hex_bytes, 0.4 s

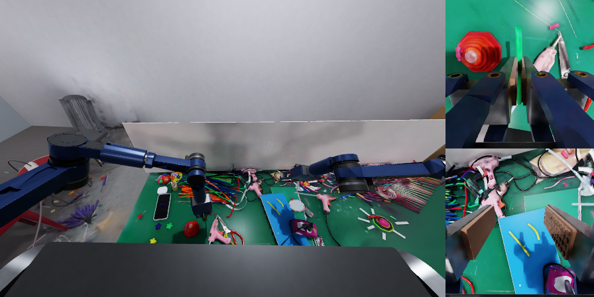R 333 603 430, -11 90 42, 98 16 -9, 52. L -84 723 286, 1 100 0, 97 -1 26, 3. Base. Camera 822, 1 67 74, 100 -1 0

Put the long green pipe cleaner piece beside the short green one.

8008008008008008004E98118087078038087FFFFF800800800
